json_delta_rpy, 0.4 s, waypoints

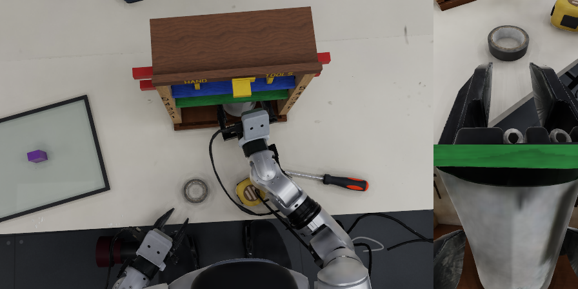R 365 -40 67, 97 19 -13, 19 -98 1, 81. L 128 108 35, 76 -55 -35, -58 -81 0, 32. Camera 138 26 831, 17 -1 -99, -8 -100 0

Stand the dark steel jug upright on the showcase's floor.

{"right": {"position": {"x": 4.0, "y": -2.0, "z": -3.3}, "rotation": {"roll": 0.5, "pitch": 0.2, "yaw": 0.1}, "grip": 0.48}, "left": {"position": {"x": 0.6, "y": -0.1, "z": 0.5}, "rotation": {"roll": -0.1, "pitch": -0.2, "yaw": -0.2}, "grip": 0.39}}
